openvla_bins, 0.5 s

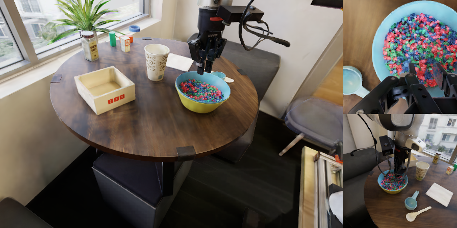R 102 -137 573, -4 84 54, -79 30 -53, 32. Camera 392, 10 -73 -67

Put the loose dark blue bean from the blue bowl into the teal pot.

114 127 142 123 135 125 91
